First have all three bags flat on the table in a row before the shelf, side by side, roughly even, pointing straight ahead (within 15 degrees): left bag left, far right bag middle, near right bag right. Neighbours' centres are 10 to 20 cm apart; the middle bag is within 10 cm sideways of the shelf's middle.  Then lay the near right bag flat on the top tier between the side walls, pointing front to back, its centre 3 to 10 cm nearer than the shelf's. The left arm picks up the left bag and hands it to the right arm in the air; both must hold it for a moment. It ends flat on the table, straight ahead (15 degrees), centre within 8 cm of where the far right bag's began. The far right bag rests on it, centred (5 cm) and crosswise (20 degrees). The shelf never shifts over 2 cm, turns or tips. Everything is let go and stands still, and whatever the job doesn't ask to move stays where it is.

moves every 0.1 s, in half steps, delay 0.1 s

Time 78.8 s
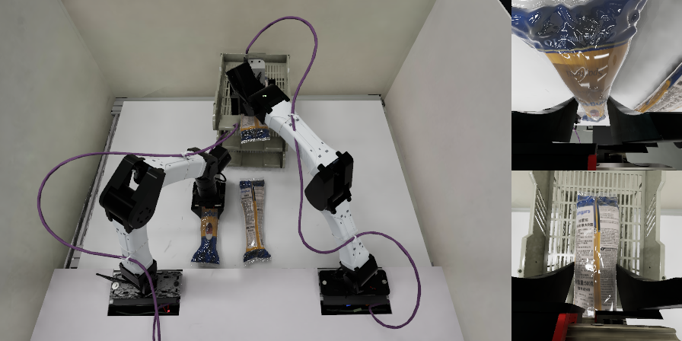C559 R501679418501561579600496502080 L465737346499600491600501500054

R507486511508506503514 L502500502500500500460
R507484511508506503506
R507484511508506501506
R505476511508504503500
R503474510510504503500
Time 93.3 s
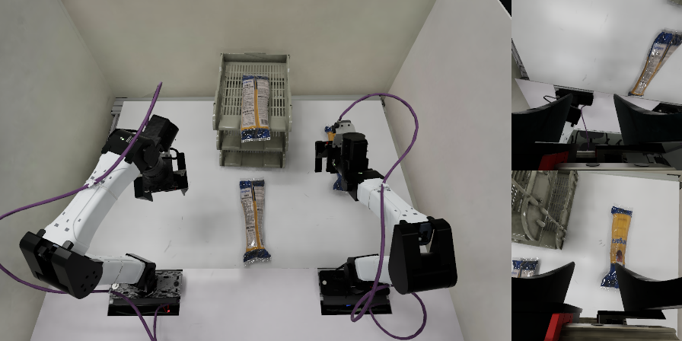C559 R557707383488560580599499515085 L442689343495597525598500519085

R403550369455518491500
R408540374458522489500
R409528382462522488500
R414528386464524486500
R419534385464524484500
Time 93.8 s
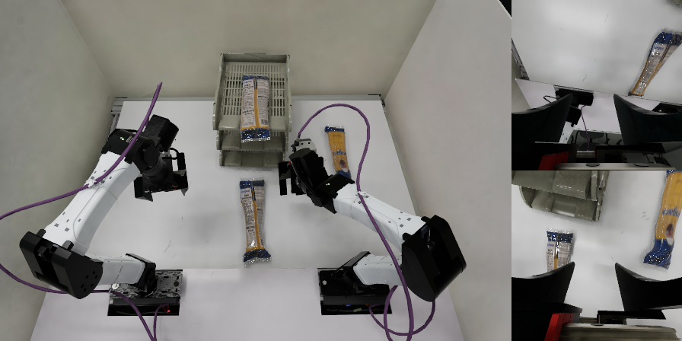C559 R526710360484575565598505519085 L442689343495597525598500519085

R421536385466524482500
R427534394469522480500
R428532404473522479500
R448534438481520478500
R468536466487520477500
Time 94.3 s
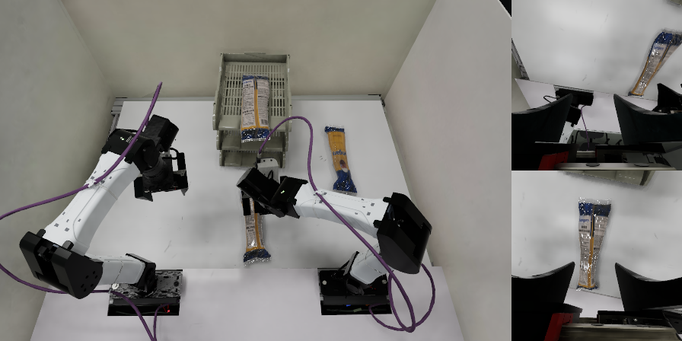C559 R503712344485584553598507517085 L442689343495597525598500519085

R502532486493518477500
R525522493497516478500
R539516491499512478500
R541512491502508480500
R539510491502508480500
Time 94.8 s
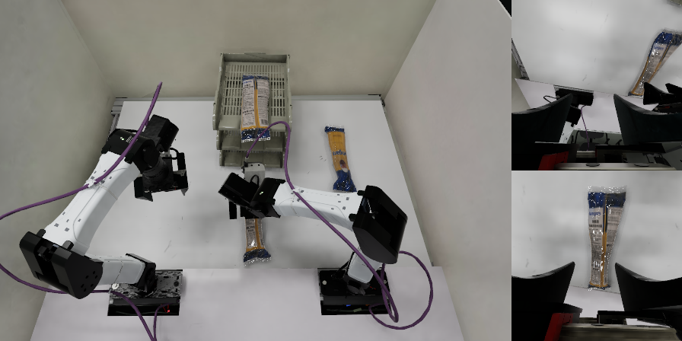C559 R499715344488586550599507512085 L442689343495597525598500519085

R539510491502506480500
R537510491502506480500
R531510492500504482500
R523508493498502486500
R514508496499502492500
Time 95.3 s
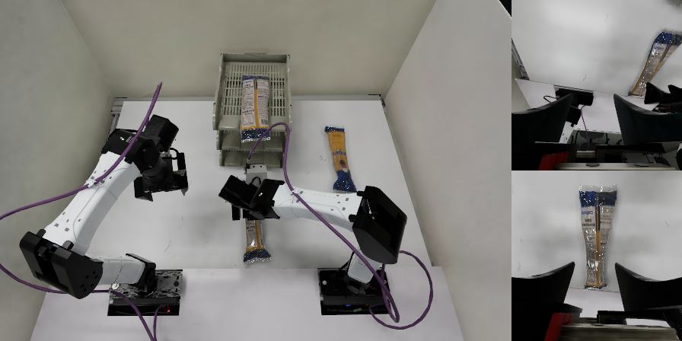C559 R503716343496586552600499509085 L442689343495597525598500519085

R506504497
hold
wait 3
R490524499
R480548498500498500500
R480568498
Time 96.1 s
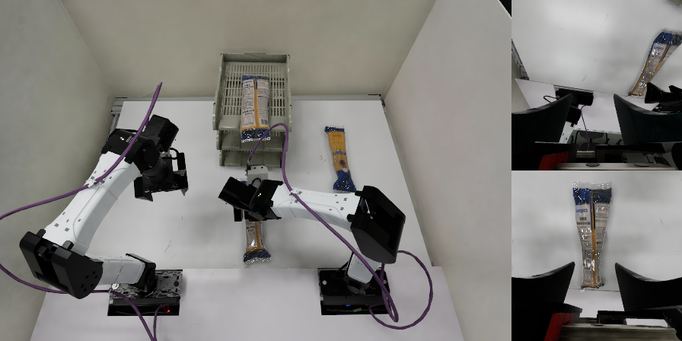C559 R503717343498586551600497509085 L442689343495597524598500519085

R484580500
R494574501
R495564505
R493554505503500506500
R495548505503500506500
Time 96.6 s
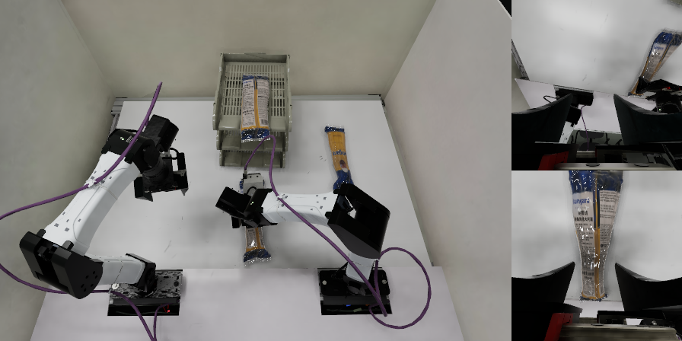C559 R501730342499586551599496510085 L442689343495597524598500519085

R496534502
R498522502
R500514502
R502512500
R506514499
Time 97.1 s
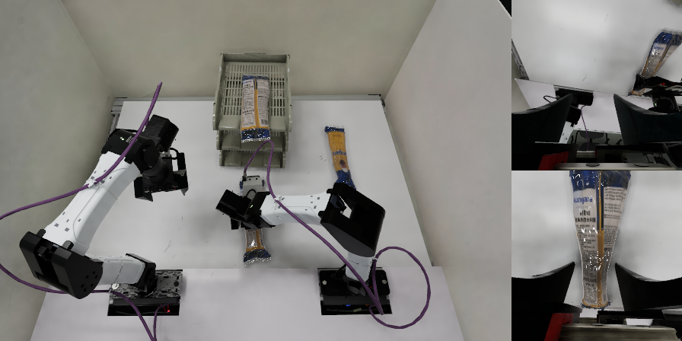C559 R500733343497586551600498510085 L442689343495597524598500519085

R506512499
R504506500
hold
hold
hold
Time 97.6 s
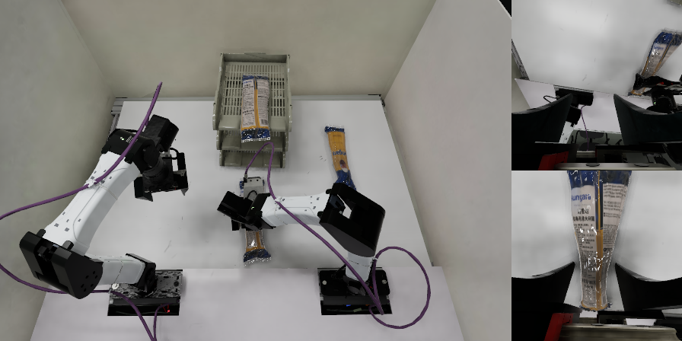C559 R501734342497586552600498510085 L442689343495597524598500519085

hold
R502500500498500500460
R502502500498500500460
R502500500498500500460
R500500498498500500460
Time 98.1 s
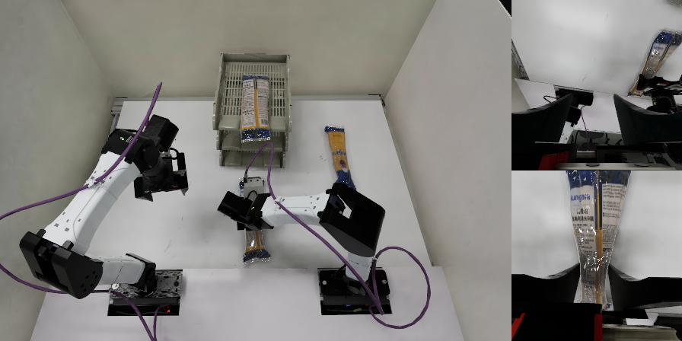C559 R501734343497586552600498510052 L442689343495597524598500519085

R500500498498500500460
R500500498498498500460
R500500498498500500460
R499470494
R499440488
R512396484498504500490
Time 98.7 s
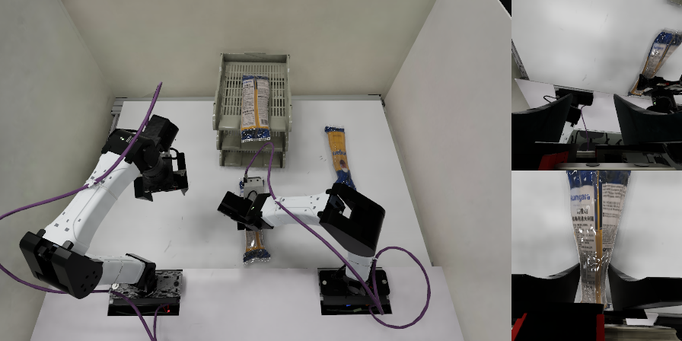C559 R501734342498586551599497510052 L442689343495597524598500519085

R520350483500510502490
R556342495505530509490
R586350510510550515490
R631388520511570511490
R671426528508584503490
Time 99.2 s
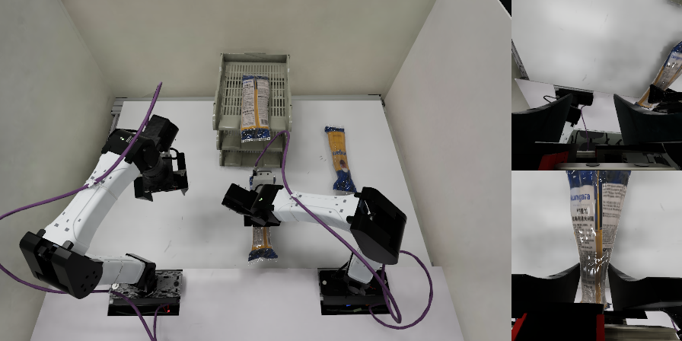C559 R514715340506588547599499489052 L442689343495597524598500519085

R692454535508590497490
R700464536509592493490
R688460554511592493490
R676456571515590494490
R663460595515588492490
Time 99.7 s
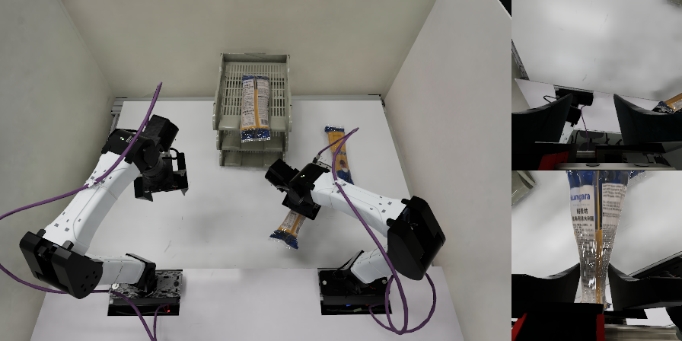C559 R545713347530589534580496440052 L442689343495597524598500519085

R650464609513584490490
R625462632513578490490
R603462655513572490490
R591462666515568490490
R587462665513568488490
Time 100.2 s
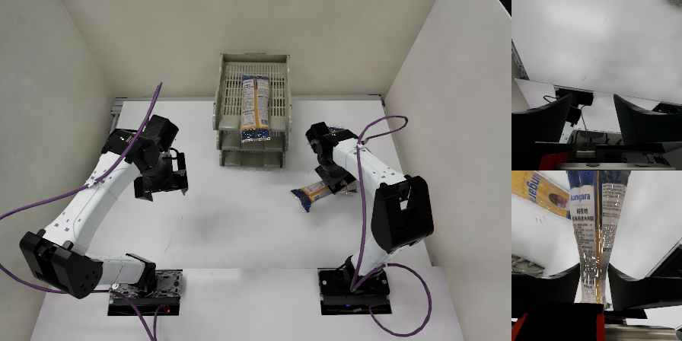C559 R567713371544589514540495408052 L442689343495597524598500519085

R577466640510558487490
R568468611506550485490
R550478579504538485490
R536484562500528486490
R522492552502518486490
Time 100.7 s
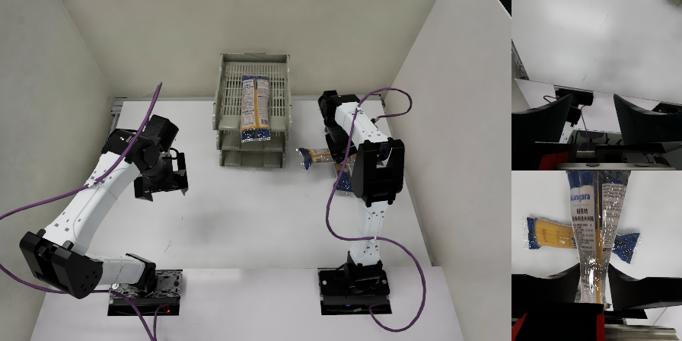C559 R574718399546589502510497401052 L442689343495597524598500519085

R516496548502512486490
R520484528503508488490
R522468513505506487490
R522454501505504487490
R522446499506502487490
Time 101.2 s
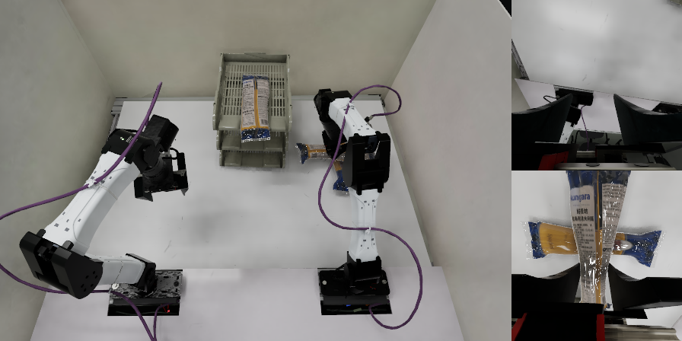C559 R574723404547588499507496400052 L442689343495597524598500519085

R522446499506502487490
R522446501506502487490
R520450502506502487490
R518458502505502491490
R514470498503500494490
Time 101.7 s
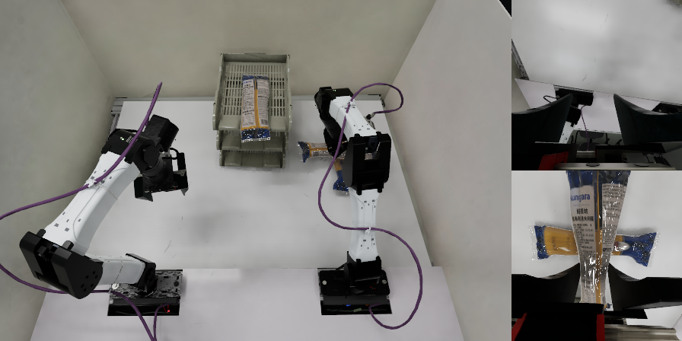C559 R576719404551586500506496400052 L442689343495597524598500519085

R508478497
R504484500
R502486502
R500490502
R500496502
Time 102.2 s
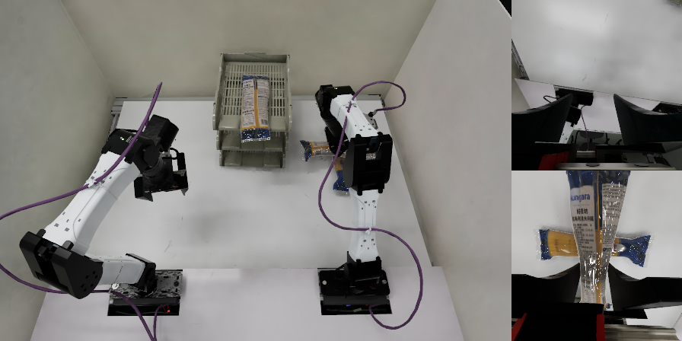C559 R577717403552586500506497400052 L442689343495597524598500519085

hold
R500508500
R498508500
R498510500
R498508500
R502522502500502500490
R506536503
R508546503500504500490
R510550503
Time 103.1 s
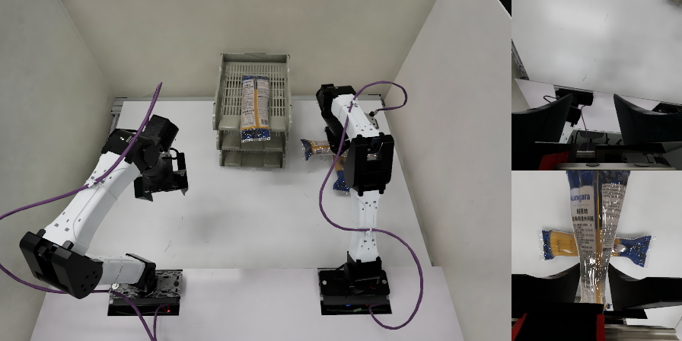C559 R577718403552586501505498400052 L442689343495597524598500519085

R509546505
R505544505
R500542504
R498542504
R498534502
